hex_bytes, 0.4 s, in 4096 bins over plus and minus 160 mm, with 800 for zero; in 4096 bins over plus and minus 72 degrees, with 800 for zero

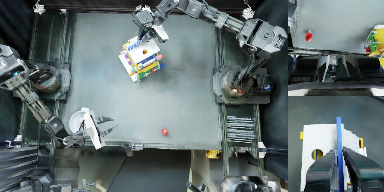R -9 796 385, -61 70 -37, -51 1 86, 7. L -121 888 54, 71 62 32, -39 -3 92, 22. Camera 1064, 1 98 19, 100 -1 0

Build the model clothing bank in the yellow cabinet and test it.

7BB80B837800800800FFF800800800800800800A64
